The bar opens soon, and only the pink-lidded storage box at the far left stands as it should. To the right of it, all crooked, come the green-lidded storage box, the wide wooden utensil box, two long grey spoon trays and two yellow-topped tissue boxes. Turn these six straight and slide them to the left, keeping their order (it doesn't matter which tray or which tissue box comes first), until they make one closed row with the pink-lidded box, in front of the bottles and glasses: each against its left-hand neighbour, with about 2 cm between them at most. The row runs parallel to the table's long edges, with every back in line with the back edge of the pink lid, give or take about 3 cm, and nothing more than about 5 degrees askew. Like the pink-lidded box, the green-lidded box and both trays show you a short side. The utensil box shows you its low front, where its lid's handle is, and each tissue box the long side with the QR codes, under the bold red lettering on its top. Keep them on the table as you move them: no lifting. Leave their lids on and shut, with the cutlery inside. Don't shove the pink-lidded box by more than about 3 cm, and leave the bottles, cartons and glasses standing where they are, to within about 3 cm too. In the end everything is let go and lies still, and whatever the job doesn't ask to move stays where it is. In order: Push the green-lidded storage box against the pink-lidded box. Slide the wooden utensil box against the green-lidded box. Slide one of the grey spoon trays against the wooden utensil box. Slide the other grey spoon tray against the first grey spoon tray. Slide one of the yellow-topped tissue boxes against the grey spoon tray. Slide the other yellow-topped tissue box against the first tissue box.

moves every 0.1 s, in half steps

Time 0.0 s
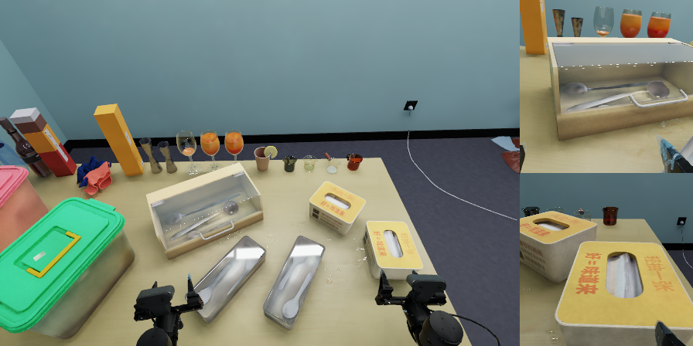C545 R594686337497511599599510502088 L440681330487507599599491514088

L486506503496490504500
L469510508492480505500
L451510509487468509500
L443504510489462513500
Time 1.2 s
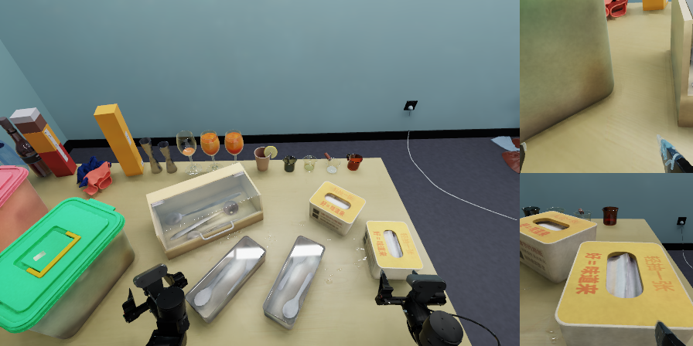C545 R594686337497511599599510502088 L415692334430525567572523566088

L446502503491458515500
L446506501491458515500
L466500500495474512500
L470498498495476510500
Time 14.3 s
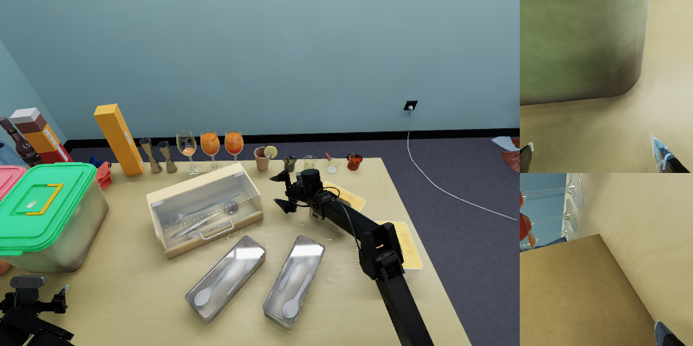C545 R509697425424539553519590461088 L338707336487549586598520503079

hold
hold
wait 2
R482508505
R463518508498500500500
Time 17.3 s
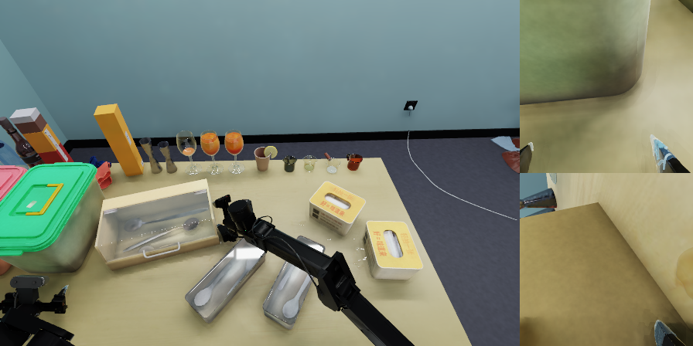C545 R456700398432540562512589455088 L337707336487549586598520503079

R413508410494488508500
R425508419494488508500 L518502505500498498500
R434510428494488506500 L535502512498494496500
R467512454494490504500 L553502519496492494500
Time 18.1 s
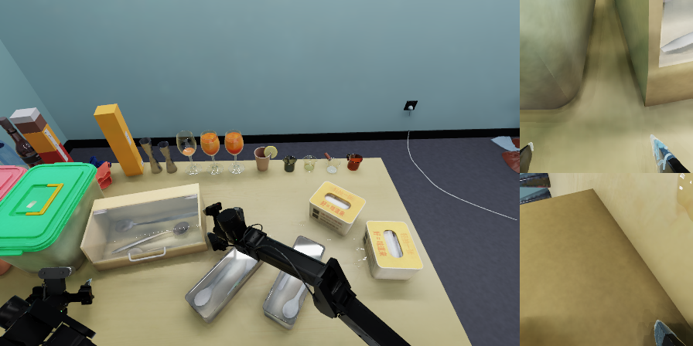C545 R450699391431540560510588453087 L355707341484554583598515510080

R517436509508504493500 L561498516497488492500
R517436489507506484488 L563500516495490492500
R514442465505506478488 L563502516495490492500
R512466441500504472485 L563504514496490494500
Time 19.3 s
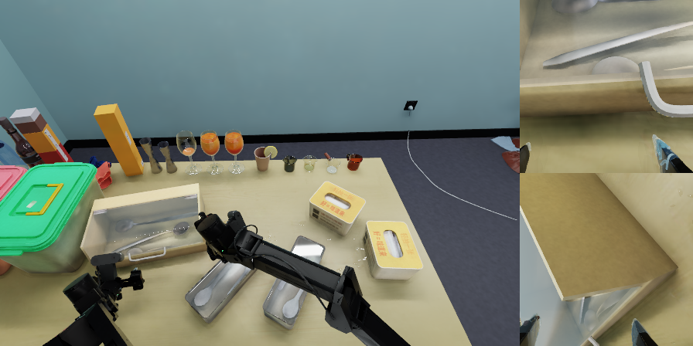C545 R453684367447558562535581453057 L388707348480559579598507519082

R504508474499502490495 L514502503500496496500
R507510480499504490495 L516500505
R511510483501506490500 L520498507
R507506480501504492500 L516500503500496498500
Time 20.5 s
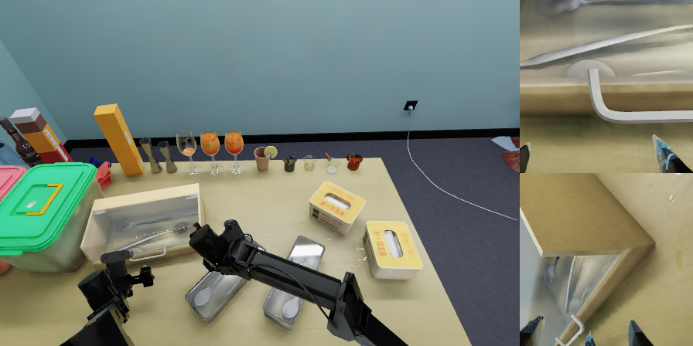C545 R453685359451562561540578452052 L395707349480559578598505522082

R508506503
R506506502
R506506502
R504504500
hold
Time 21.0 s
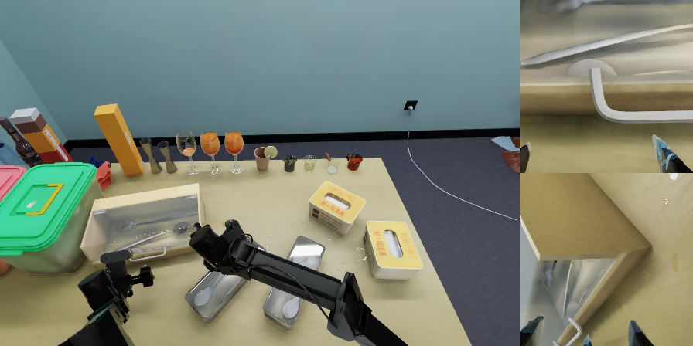C545 R454685360453563562541578452052 L395707349479559578597505522082

hold
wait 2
L517500515
L532500528
L544498541502502498500
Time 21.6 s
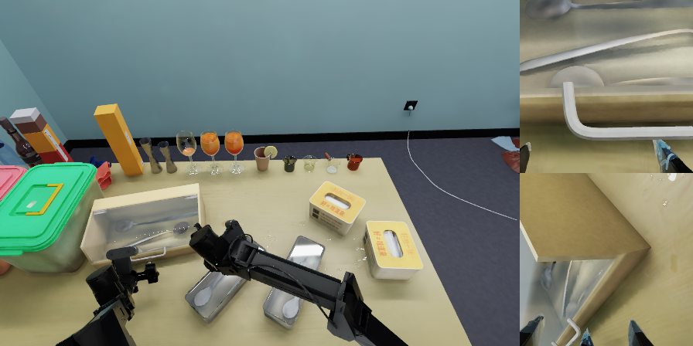C545 R454685360453563562541578452052 L399707353480559578598505521082

L543498545502502498500
L531498546
L517494547
L497484542506500502500
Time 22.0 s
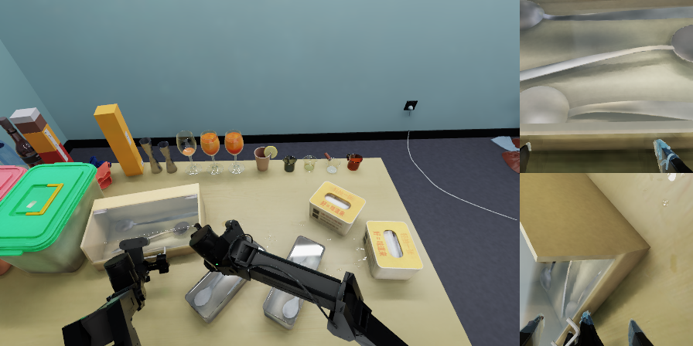C545 R454685360453563562541578452052 L404708360481560578598504521082

L491470540512502505500
L475466551512508507500
L458468561512510507500
L448470567512516507500
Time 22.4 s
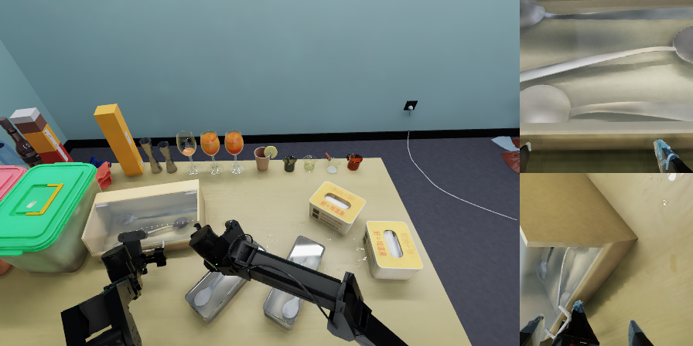C545 R454685360453563562541578452052 L400707367485559579599503517082

L444474563510518507500
L444476559507518508500
L448480555505518508500
L457482547505518508500
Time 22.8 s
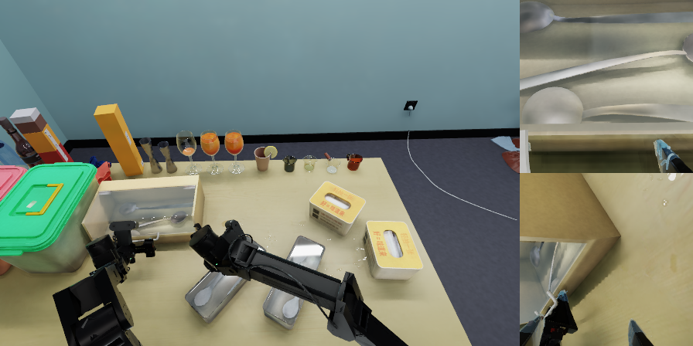C545 R454685360453563562541578452052 L391707376493558581600503507083

L463482542506516506500
L474484534504514506500
L480484531504512506500
L490492501502506502500
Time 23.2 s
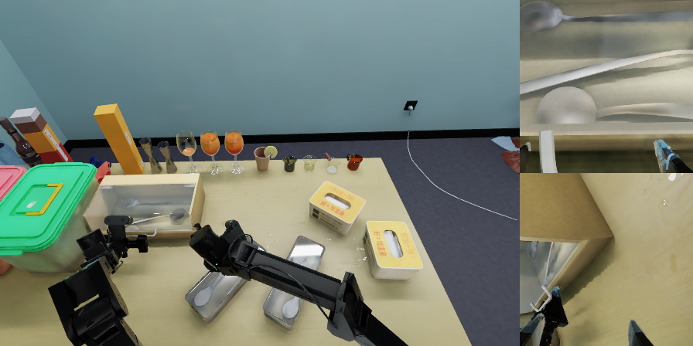C545 R454685360453563562541578452052 L385707380497559581600504502083

L498498474500500500500
R497502482500500496500 L517496451498500500500
R496504464499502492500 L530488442
R496506442499500488500 L542478445498502502500
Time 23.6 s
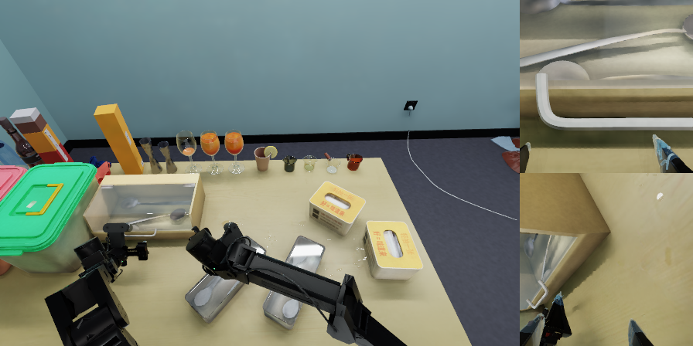C545 R454685355455564562543577453052 L389706372496560580600503503083

R494510432499502488500 L545476447
R500518430497502486500 L547472449498500500500
R502514432499502486500 L549474451
R504512434499502486500 L551470453498498500500
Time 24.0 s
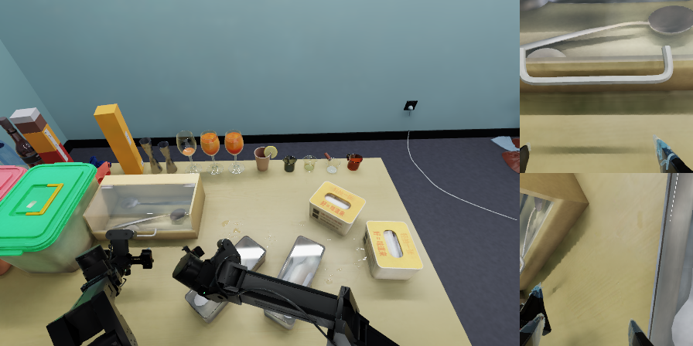C545 R453687342460568561550573453052 L397700362495560580600505503083

R504508434501504488500 L551470455498496498500
R502512434501504488500 L551468457
R502518434501502486500 L551470457498496496500
R505520460499502490500 L532484472
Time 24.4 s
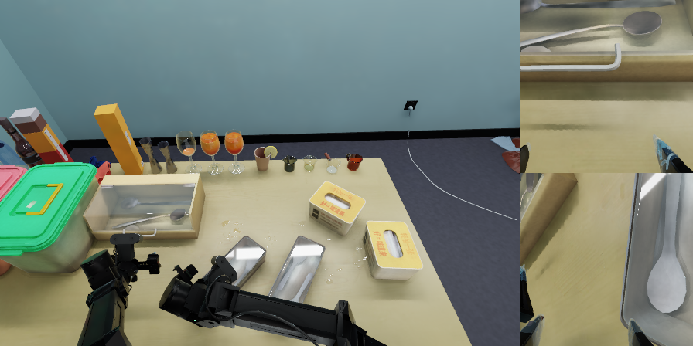C545 R452686330463569562554571454052 L405694356493559580600505505083

R508524466499502490500 L530486474498496496500
R506522466501502490500 L530486472
R508522466501502490500 L534480472
R504520472501502492500 L521492481
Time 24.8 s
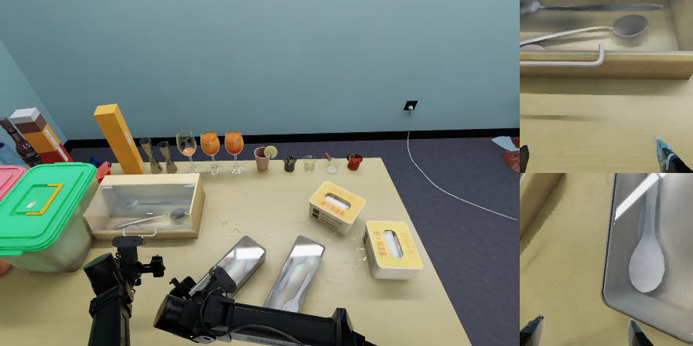C545 R452688322465570562557568455052 L411690351492559581600504506083

R503520480501502492500 L519498483498498498500
R507520486501504492500 L517496483
R507520486501502492500 L517492485
R505518482500502494500 L515494487
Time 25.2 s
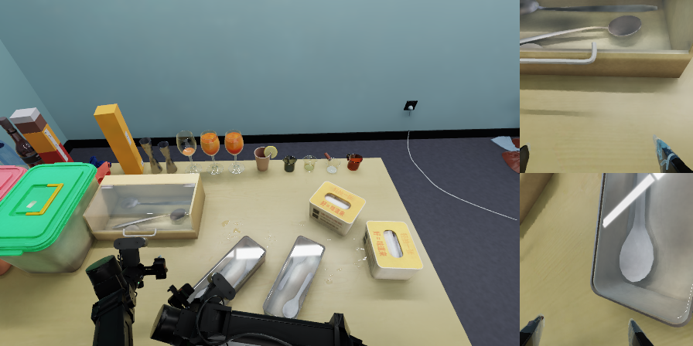C545 R452689319467571562559567455052 L413688349492559581600504507083

R503518484 L515498487
R505518488500502494500 L515498487498498498500
R505520488500502494500 L513498487
R507520490500502494500 L513498489
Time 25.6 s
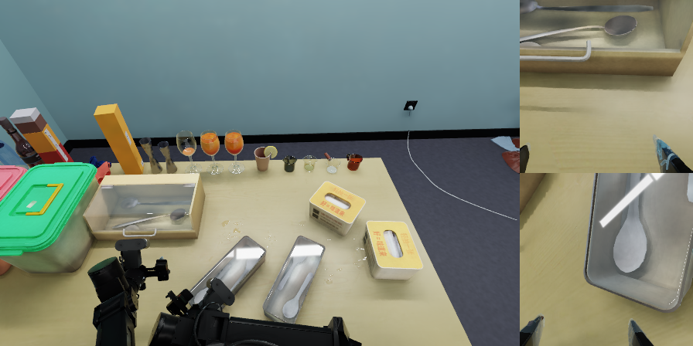C545 R452690316468571562560566455052 L415687347491558581600504508083

R504516494 L508500493
R504514500 L504502496
R504510502 L502504496
R504510502 L502504496
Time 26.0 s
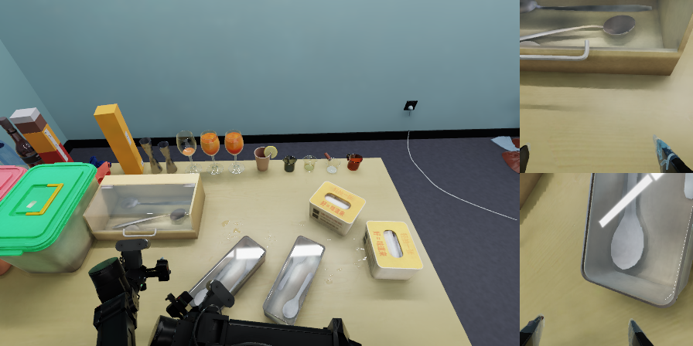C545 R452691315468571562560566455052 L416687347491559581600504508083

R504512504 L502504496
R504510502 L502504496
R502506502
hold
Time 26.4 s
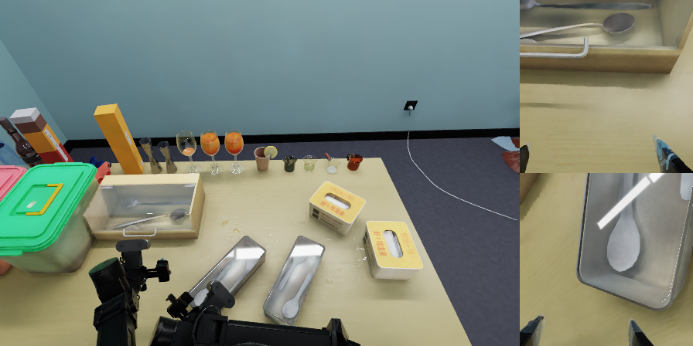C545 R453692315470572563561565455052 L416687346492559580600503508083

hold
hold
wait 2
R498520502500500498495
R494538502500500498495
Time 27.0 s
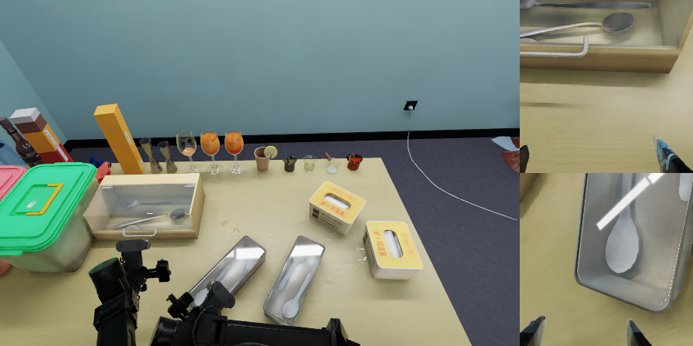C545 R453692315470572563561565455050 L416687346492559580600503508083

R490560503
R488570503
R488566507
R496578504494496496500
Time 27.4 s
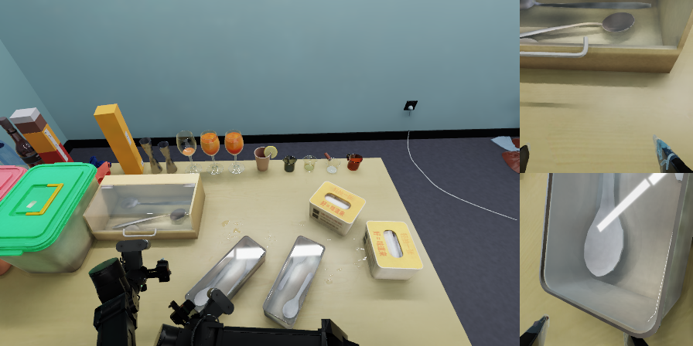C545 R451706316471571564561565455046 L416687346492559580600503508083

R505554516
R509526523500500500500
R522506539
R533490554502502500500
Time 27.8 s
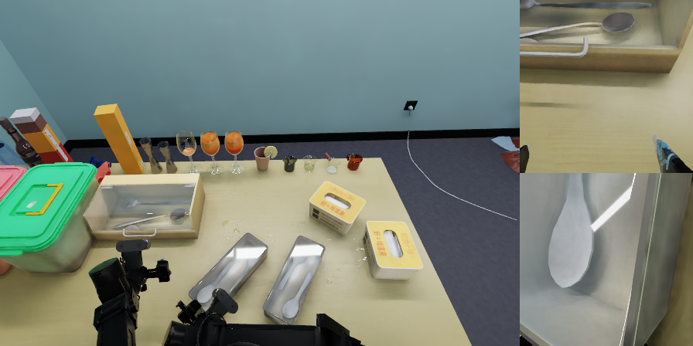C545 R454713320472573563562564454046 L416687346492559580600503508083

R542490567
R542490567502500498500
R540490563500500498500
R538490559
